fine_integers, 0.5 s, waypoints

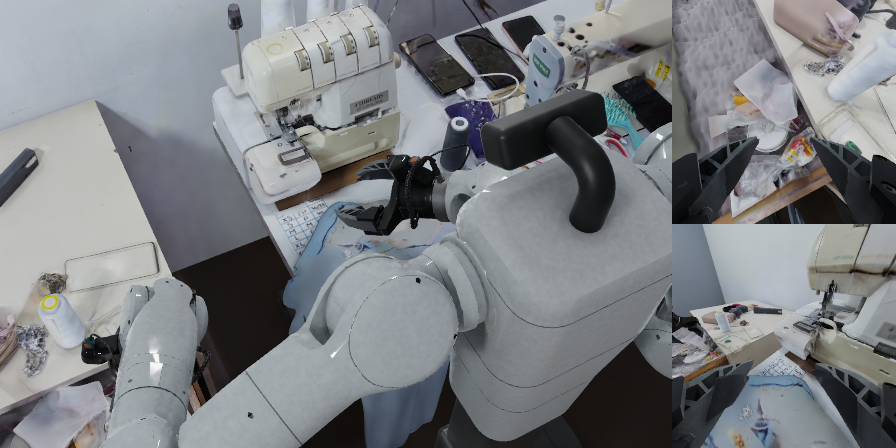R 361 54 121, 69 61 -40, 66 -75 0, 78. L 285 494 -21, 23 37 -90, 92 -37 8, 66. Camera -357 428 1178, 52 -25 -81, -43 -90 0
36097,5374,12098,-21979,-8255,-14326,7784,28515,49366,-2107,-23900,-16444,-6094,6629

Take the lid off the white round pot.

36109,5375,12112,-21964,-8266,-14325,7874,25906,48440,-2728,-23417,-16819,-4515,6680
